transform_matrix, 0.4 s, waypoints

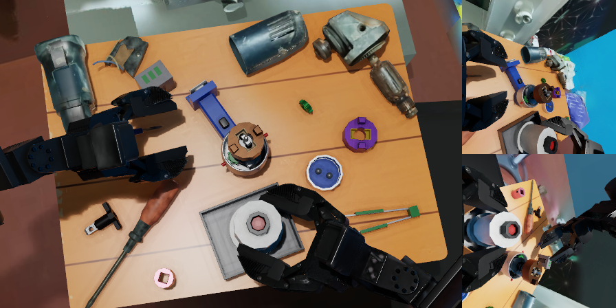R 279 6 75, 30 81 -51, 94 -35 1, 65. L 405 119 89, 38 -67 -64, -93 -29 -24, 53. Camera 192 28 1016, 19 1 -98, 7 -100 0
right matrix: 0.172 0.937 0.303 0.279 0.476 -0.348 0.807 0.006 0.862 0.006 -0.506 0.075; gripper: 0.065
left matrix: 0.028 -0.926 0.376 0.405 -0.682 -0.293 -0.670 0.119 0.731 -0.238 -0.640 0.089; gripper: 0.053

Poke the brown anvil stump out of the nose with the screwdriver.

right matrix: 0.171 0.937 0.303 0.279 0.475 -0.348 0.808 0.006 0.863 0.006 -0.505 0.075; gripper: 0.052
left matrix: 0.292 -0.825 0.484 0.382 -0.607 -0.551 -0.572 0.124 0.739 -0.127 -0.662 0.087; gripper: 0.048
